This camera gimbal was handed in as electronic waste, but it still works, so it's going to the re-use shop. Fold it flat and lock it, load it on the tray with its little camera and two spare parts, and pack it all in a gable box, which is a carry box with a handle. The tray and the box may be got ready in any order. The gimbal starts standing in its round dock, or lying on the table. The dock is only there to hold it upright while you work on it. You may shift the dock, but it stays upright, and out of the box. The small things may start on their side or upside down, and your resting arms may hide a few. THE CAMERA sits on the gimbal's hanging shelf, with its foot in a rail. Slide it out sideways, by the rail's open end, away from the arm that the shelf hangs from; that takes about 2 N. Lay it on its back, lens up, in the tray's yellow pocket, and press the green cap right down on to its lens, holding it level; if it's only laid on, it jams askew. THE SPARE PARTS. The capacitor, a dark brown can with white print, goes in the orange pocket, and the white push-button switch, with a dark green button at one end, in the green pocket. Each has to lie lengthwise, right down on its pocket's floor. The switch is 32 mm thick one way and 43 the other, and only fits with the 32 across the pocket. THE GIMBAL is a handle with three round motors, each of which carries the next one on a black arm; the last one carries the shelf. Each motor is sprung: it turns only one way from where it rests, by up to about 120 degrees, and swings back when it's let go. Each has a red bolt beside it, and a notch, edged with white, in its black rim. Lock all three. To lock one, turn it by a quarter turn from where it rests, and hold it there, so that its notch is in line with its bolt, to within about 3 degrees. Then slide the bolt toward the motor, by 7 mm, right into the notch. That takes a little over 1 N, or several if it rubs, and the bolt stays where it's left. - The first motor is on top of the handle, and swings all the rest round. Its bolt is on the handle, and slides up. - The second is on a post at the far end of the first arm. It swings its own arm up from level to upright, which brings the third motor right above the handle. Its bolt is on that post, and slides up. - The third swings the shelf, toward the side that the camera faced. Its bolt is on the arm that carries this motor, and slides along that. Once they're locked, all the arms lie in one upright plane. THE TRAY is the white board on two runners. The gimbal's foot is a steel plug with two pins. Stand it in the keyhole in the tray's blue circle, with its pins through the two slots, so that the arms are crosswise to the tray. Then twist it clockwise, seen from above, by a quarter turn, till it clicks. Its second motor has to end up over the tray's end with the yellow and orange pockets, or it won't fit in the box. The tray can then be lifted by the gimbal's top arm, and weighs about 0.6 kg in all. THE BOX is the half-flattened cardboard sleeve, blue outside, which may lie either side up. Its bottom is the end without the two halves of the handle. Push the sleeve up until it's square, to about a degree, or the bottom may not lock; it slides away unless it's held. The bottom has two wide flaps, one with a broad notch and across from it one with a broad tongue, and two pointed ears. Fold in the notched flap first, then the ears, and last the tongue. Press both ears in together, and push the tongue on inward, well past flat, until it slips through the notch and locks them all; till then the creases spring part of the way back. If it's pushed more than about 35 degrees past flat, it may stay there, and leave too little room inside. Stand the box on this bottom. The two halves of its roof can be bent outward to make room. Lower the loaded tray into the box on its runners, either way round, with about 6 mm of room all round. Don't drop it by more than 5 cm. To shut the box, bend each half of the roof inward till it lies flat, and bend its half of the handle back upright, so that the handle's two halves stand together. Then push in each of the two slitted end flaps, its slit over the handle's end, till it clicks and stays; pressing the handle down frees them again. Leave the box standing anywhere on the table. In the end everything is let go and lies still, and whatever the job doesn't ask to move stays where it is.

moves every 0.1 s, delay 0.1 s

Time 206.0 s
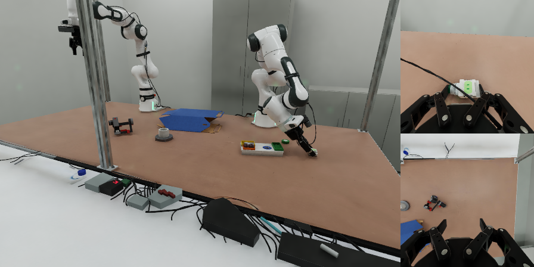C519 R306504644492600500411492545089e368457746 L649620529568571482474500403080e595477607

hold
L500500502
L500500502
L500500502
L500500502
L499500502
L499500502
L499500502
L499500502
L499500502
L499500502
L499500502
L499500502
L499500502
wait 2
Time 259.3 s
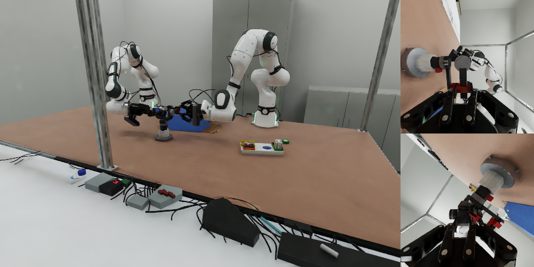C519 R440579586594499466527565571032e364499697 L465578596406500533500400500036e585479611

R500500501460499516490
R500500501460499516490
R500500501460499516490
R500500501460499516490
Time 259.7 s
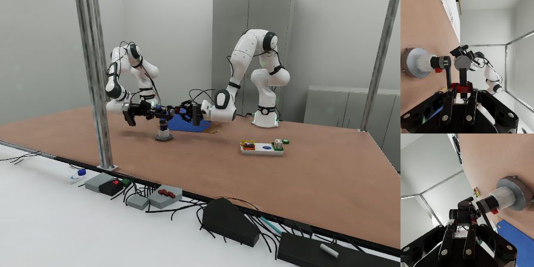C519 R440579586594499465515592536032e364499697 L465579596406500533500400500036e585479611

R500500501460498516490
R500500501472498512490
R500500500484498508490
R500500500493498504490
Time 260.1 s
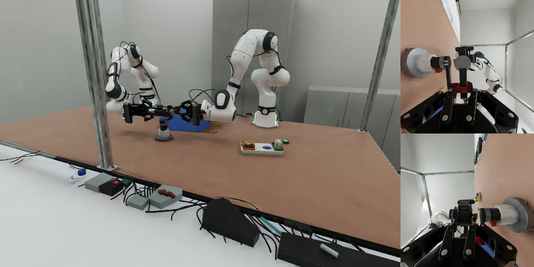C519 R440579586594498465502600501032e364499697 L465579596406500533500400500036e585479611

R500500500497498503490
R500500500498498502490
R500500500499498502490
R500500500499498502490
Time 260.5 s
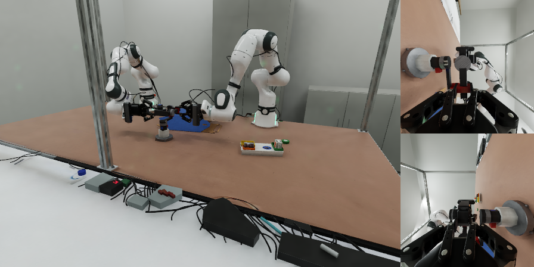C519 R440579586594498465501600497032e364499697 L465579596406500533500400500036e585479611

R500500500499498502490 L500499497
L499499494
L498499494
L497499491
L496499489
L496499488
L496499489
L495500491
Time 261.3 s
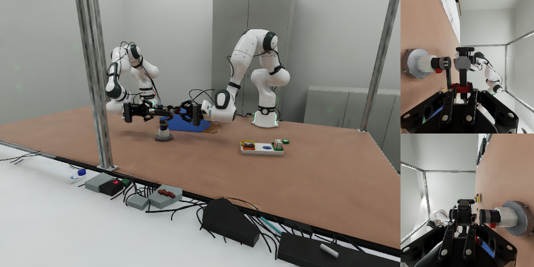C519 R441579586594498465500600496032e365499696 L465579595405500532500400501036e585479610

L495500492
L495500492
L495500493
L495500493
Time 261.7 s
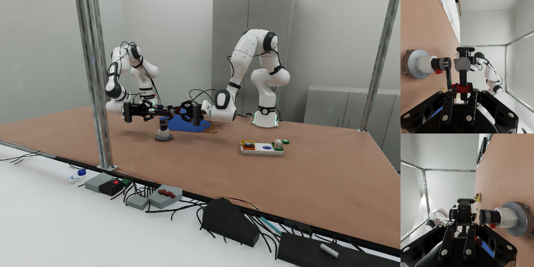C519 R441579586594499466499600495032e365499696 L465578595405500532500400501036e585479610

L496500494
L497500495
L497500496
L497500496
